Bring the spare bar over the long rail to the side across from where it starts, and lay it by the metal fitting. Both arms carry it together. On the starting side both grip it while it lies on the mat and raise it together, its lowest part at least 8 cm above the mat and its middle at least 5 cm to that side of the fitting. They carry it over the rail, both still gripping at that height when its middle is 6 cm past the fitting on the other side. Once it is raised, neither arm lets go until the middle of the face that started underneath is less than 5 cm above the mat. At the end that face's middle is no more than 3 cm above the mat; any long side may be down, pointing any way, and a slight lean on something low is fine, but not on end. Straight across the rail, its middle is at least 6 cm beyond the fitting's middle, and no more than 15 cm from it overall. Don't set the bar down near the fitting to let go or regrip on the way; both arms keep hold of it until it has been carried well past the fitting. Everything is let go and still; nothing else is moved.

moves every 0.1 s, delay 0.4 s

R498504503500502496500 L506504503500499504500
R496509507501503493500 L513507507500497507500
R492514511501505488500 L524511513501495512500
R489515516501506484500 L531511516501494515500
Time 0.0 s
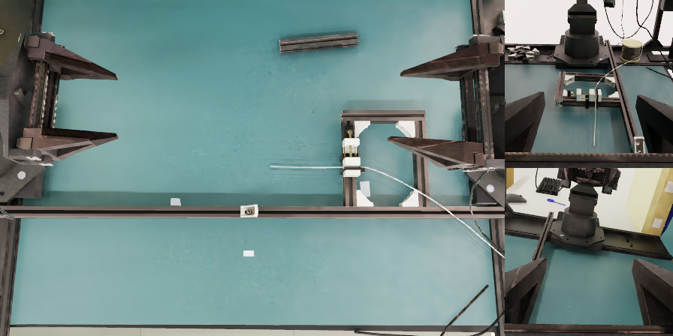C579 R544620291400498495496489599068 L459627294600504496496500400067

R491510514500506488500 L525506513501495512500
R491509515500505488500 L526507515501495511500
R491510517501505487500 L529509517501495513500
R492508516501505488500 L526508516501496511500
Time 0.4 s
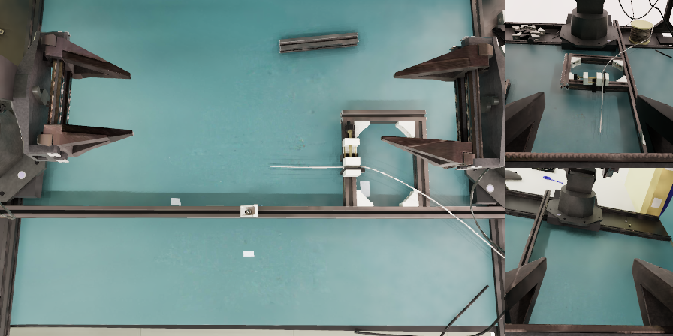C579 R542626294401513500498488599068 L465633298598519501501500400067

R492508517501504488500 L527508518501496511500
R492509519501504486500 L529508519501497512500
R492508519500504487500 L528508519501497512500
R493508521499503488500 L528508521501497511500
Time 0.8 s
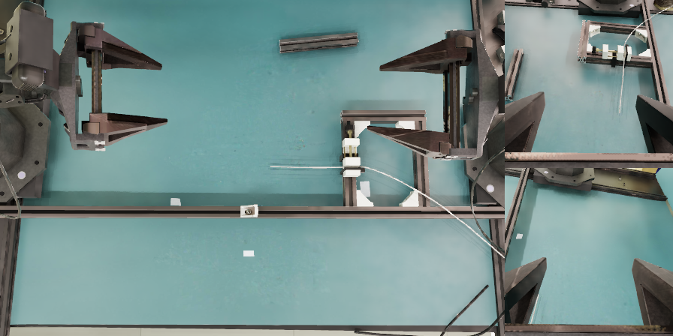C579 R539632299405529506502487599068 L473639303593535507507501400067

R493510522498503488500 L529509522500498511500
R494510524497504488500 L530510524500498512500
R494511525497503488500 L529510525498498511500
R494511526498501487500 L529511526499498511500
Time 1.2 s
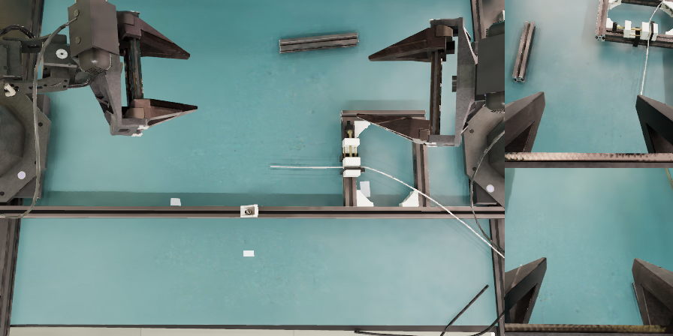C579 R537638304411544510503484599068 L480644309587549511511502401067

R495512529498501487500 L529510526499498510500
R496504519498501493500 L520503517500499506500
R497505522498500493500 L518503518499500506500
R496508527498499492500 L521505521499500507500
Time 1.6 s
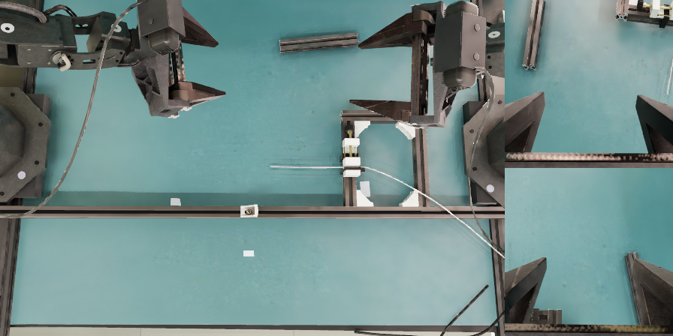C579 R535646313422561511502485599068 L490653318575565512513503401067

R497513535498500489500 L525509527499500508500
R497505525498501494500 L518501519500500504500
R498507524498499494500 L518501519499501504500
R499510528498497493500 L521503522499502505500
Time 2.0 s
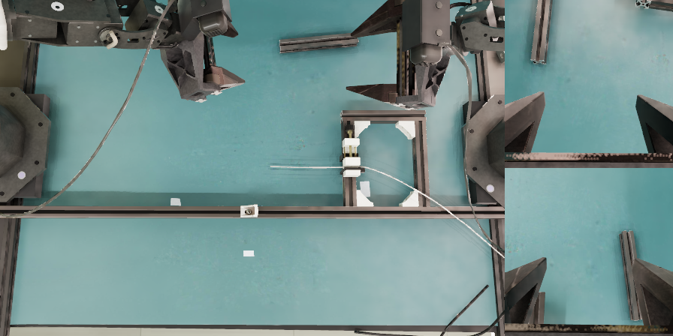C579 R534651319430570510500486599068 L495658324568573511513503401067

R501514536497498491500 L524507528498501507500
R500506528498500495500 L517501521499500504500
R500507526497499496500 L517500520500501503500
R501511528497496495500 L520502522499502503500
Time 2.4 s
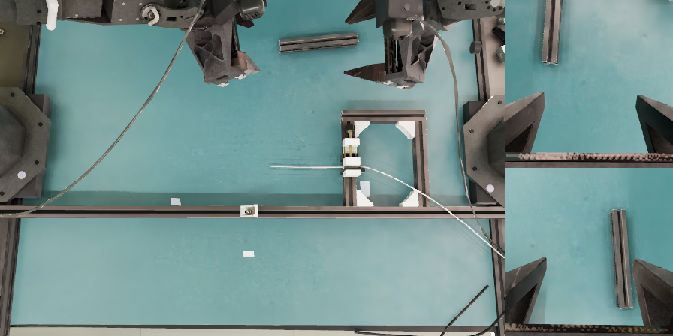C579 R534658328439579507497489599068 L501664331560580509513502401067

R502514536497497494500 L523507526499503505500
R502506527498499496500 L516499520499501503500
R501509521499499498500 L513501516500501501500
R500512518499497499500 L513503513500502500500
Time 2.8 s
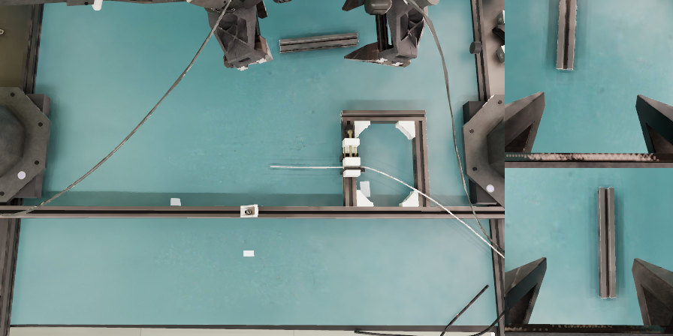C579 R535666339449586501492494600068 L507672340550586506512500401067

R500515518499498499500 L512506513500502500500
R500511518 L510502513500501500500
R499506514500499500500 L510497511
R498503510 L508494507
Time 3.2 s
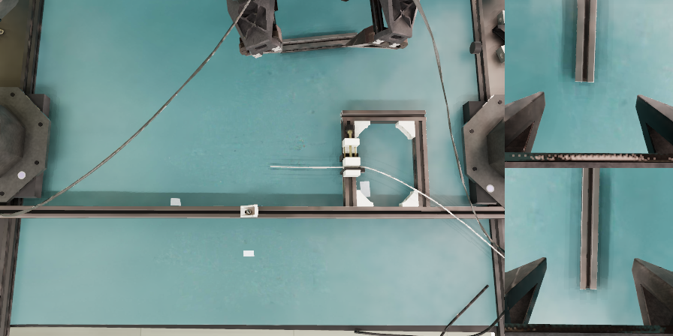C579 R536672346454589497490498599068 L510678346545589503511498401067

R498502507 L507492504502501497500
R497500505501501503500 L507490502502501496500
R498501503 L507489502502501496500
R499501502 L506489502502501496500
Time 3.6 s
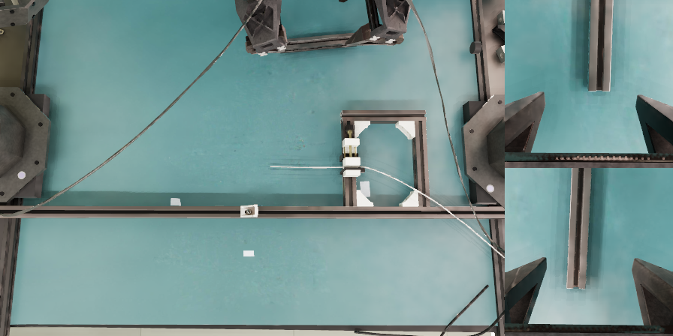C579 R537679350458590494488501599068 L512686349541591501510497401067

R501503501 L505490500501501496500
R501503501 L505491501501500496500
L504489500501500497500
R501496501 L503488500501500497500
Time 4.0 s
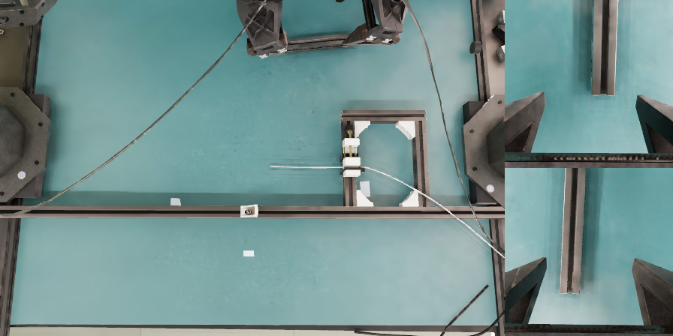C579 R536681351456590495488500599068 L512689350541591502510497401067

R501495500 L503486501501500497500
R501495500 L502485501501501497500
R501495500 L502486500
R501494501 L503485500501500497500
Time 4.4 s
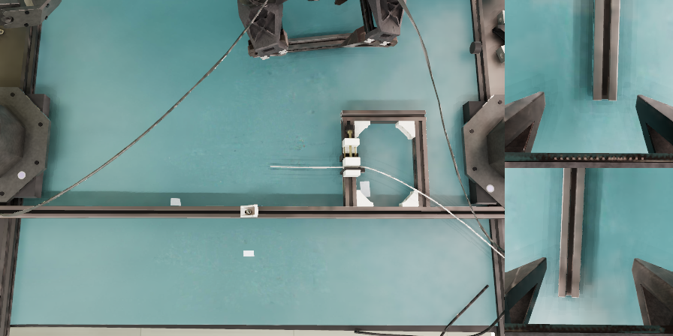C579 R536684351456590495488500599068 L513690350542591502510497401067

R501494500 L502486500
R500496500 L502487501
R499495500 L503486500
R500497500 L502491500
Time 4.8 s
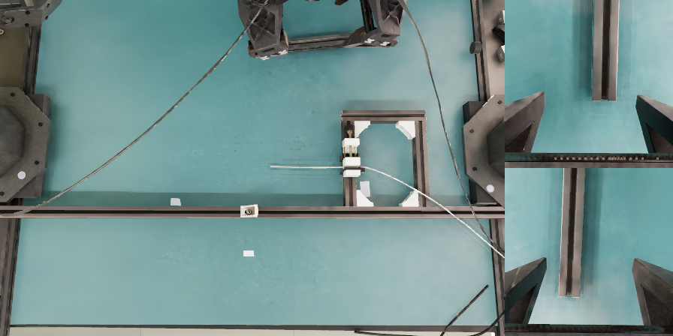C579 R537684352456590495489500599068 L513691350542591501510497401067

L501496501
hold
hold
hold
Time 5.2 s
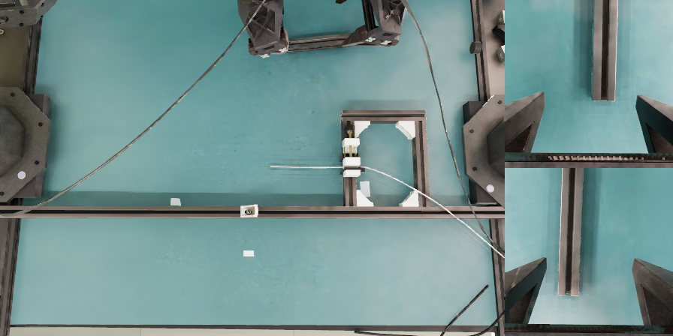C579 R537682352455589495489499599068 L513687350544590502510498400067

R504507495500500500474 L505505494500500500475
R508514489500499500474 L510511489500500500475
R507522490501499500484 L510520489500501500485
R504528492 L509532488
R502529495 L506535493
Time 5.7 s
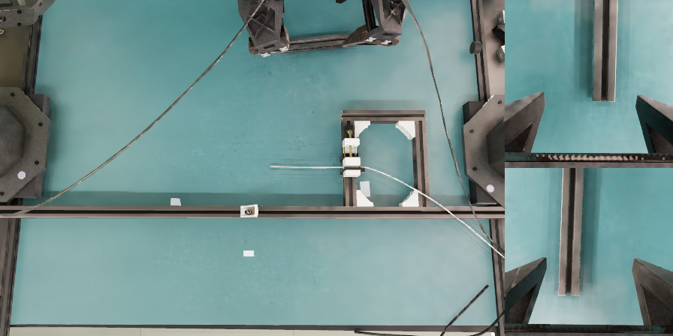C579 R537683351455589495488500599058 L514687350544590503510498401057

R501528496 L502533497
R500521498 L500526497
R500517497 L499522497
R501511497498500499488 L499517496500501502488
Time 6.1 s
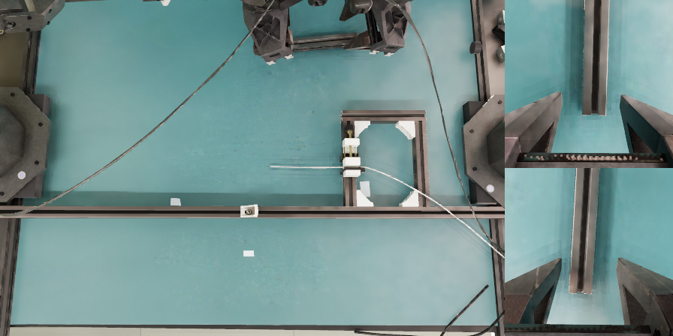C579 R539689349454589496487498599043 L516691348545589503510498401043

R501508496498500498488 L498514496499501502488
R501506496499500498493 L498514496499501503493
R500505497 L498513496
R500505497 L498513496
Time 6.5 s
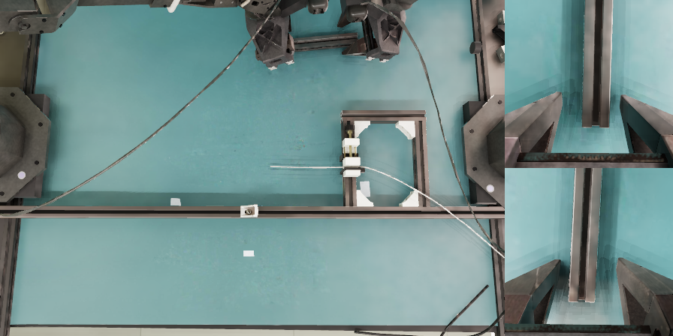C579 R539695349454589496488498599038 L517696348546589504511499401038

R500505496 L498512496
R499504496499499499478 L500508496500501501478
R500502497499499500478 L500505497500500501478
R501501499499500500487 L501502499500500500488
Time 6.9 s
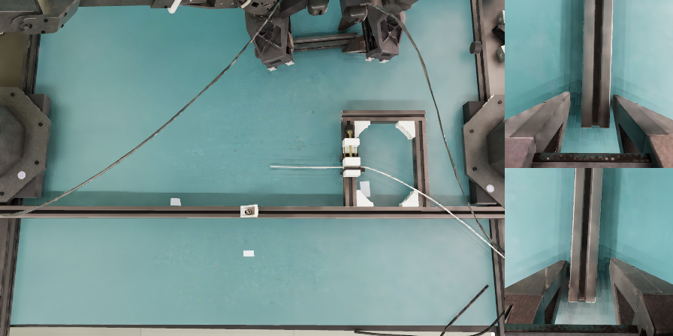C579 R539695349455589497488498599031 L517697348545589503510498401031

R500501500500500500490 L500502498499500500490
R501501500500500500490 L500501499500500500490
R500500500500500500490 L500502499500500500490
R501493499 L499493499
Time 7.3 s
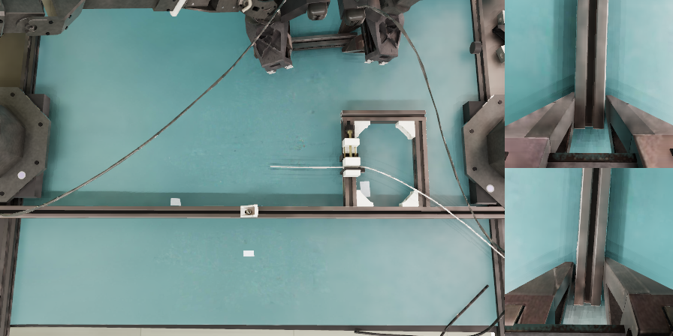C579 R539696348455589496487498599020 L516699347544590503510498400020

R500485500 L499484499
R500465499 L500462499
R498446502 L499443503
R496435499503500502490 L496432499
R493433494503500502490 L494430493
R493445492503500502490 L493442492
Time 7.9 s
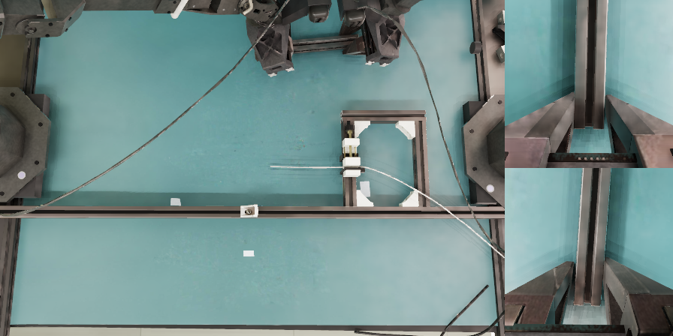C579 R540694347457590494487501599020 L517698345544590502510497401020

R493458494503500502490 L494454494
R495473500503500502490 L495471500
R497483504503500502490 L497481505
R497489506503500502490 L498486506
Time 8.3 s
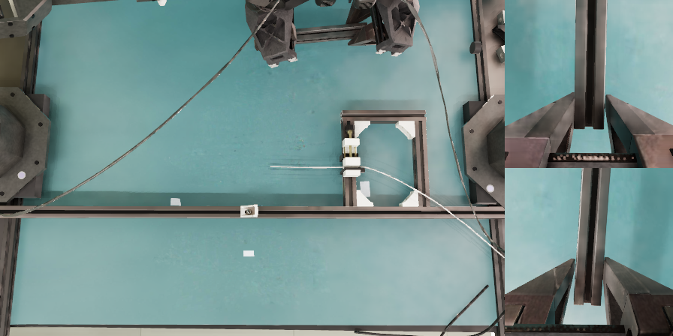C579 R539677343457590493487502599020 L516680342543590501509497400020

R497490506503500502490 L498486507
R497490507503500502490 L498487507
R497490506503500502490 L498487507
R498492505 L498490506
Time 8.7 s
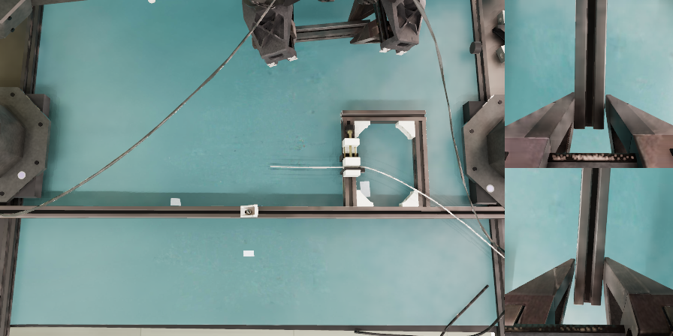C579 R538671341457590493487502599020 L516674339543590501509497400020

R499494505 L499492505
R499497503 L499495505
R500500503 L500497504
R500500502 L500498503
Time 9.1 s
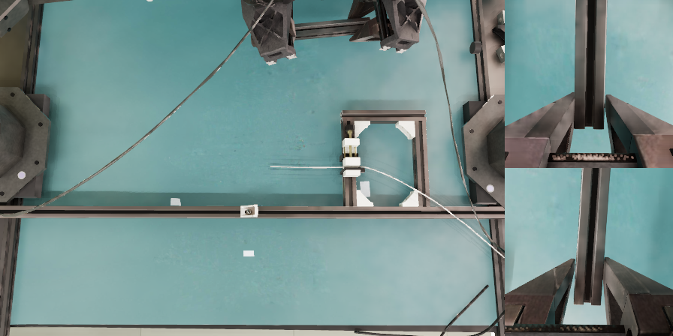C579 R538669341456590494487500599020 L515672340543590502509498400020

L501498502
hold
hold
hold
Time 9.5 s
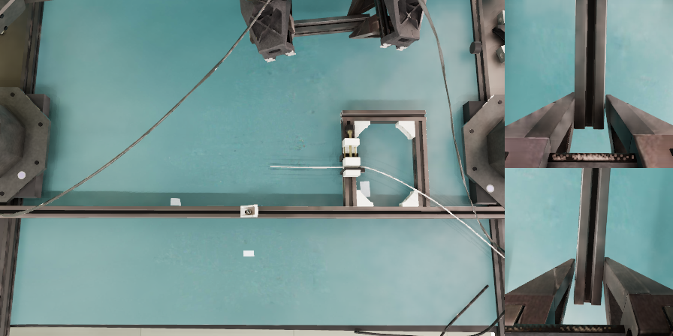C579 R538668342455589495488499599020 L515671341543590503509499400020

L501498500
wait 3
R497501488 L496499489
R495501479 L491499479
R491502466499501499490 L488500465500501500490
R490504456 L486503457499502501490
R489505453498501499490 L486503454500503501490
R493506463 L489504466500503501490
R493505464499501499490 L490504465501503501490
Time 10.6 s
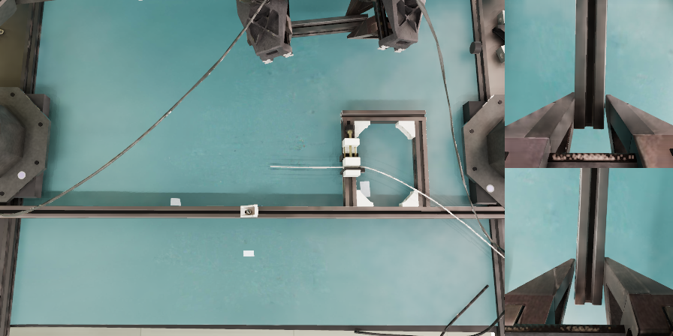C579 R536667338454589497488497599020 L513670337544590503510499401020

R492505461 L489504463501503500490
R490505454 L486504455
R493505463 L489505465
R493505463499500499490 L489505466501503501490
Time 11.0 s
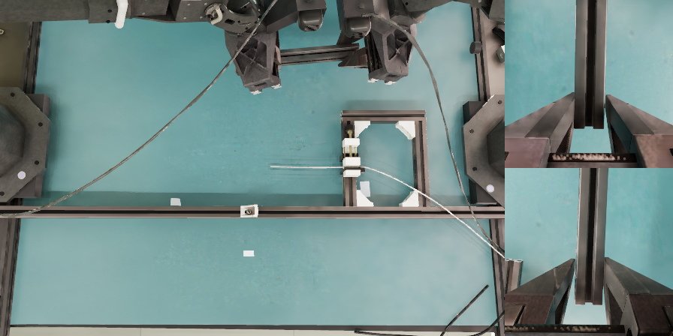C579 R532666327454589498491498600020 L509670326544590502509498400020

R491505461 L489504464501503501490
R490505454499500499490 L487505457501503501490
R493506464 L490506465501503500490
R492505464499500499490 L490505467501503500490
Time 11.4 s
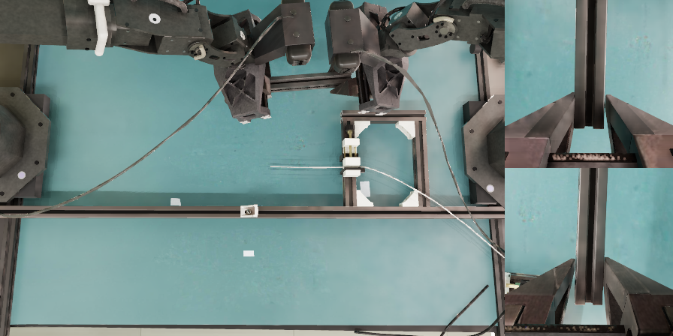C579 R529666316454589498491498600020 L506669315544590502508498400020

R491506462 L488505466502504500490
R488506454499500498490 L485506458501504501490
R490504464 L489505467501503501490
R491505465 L488506468502503501490
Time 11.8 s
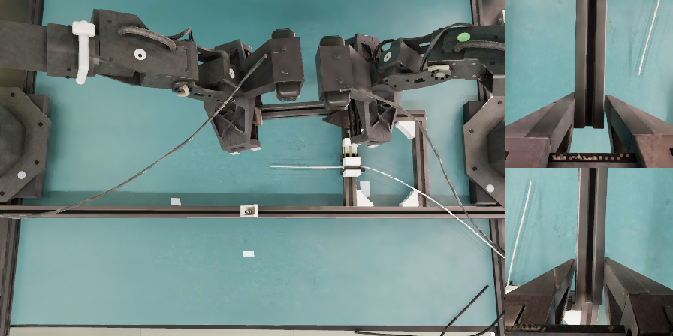C579 R525666303454589498493499600020 L502669303544590501507498400020

R489504463501500499490 L487505466502504500490
R487503455 L485505460502504500490
R490503464 L489505468502504500490
R491503465500500499490 L489505469502503501490
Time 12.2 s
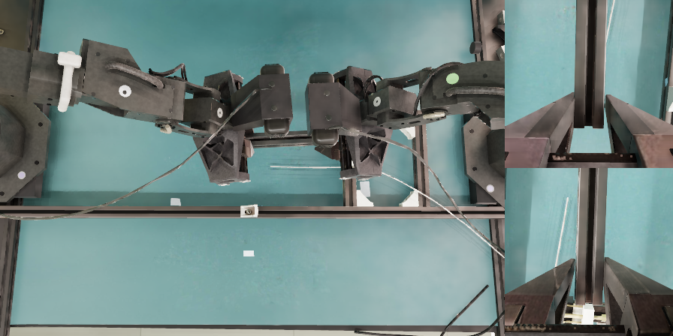C579 R522667292454589498494499600020 L499669291544590501506498400020

R489503462 L487505466503504501490
R487502455 L485505460502504501490
R490503464 L489504469502504500490
R490502465500500500490 L489505471503504500490
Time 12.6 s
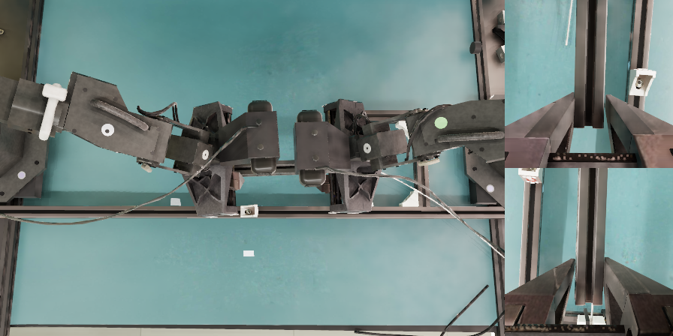C579 R519667281454589499496499600020 L496669281544590500505498400020

R489502462 L488505468503504500490
R487502455500501500490 L487504461503504499490
R490502465 L490504471503504500490
R491504466 L490507471503504500490
